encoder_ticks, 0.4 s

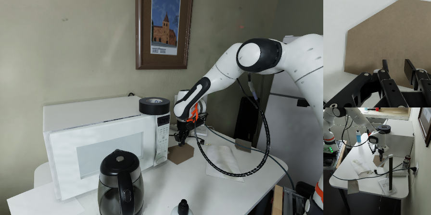R joints -22 41 0 -101 -3 144 -12, 614 -240 42, -1 -1 -100, 12 99 -1, 32. Camera 191 545 551, 58 -76 -30, -79 -61 4
1803,2518,2053,895,2012,3682,1907,32

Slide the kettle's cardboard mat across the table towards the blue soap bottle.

1847,2554,2004,956,2068,3657,2129,26
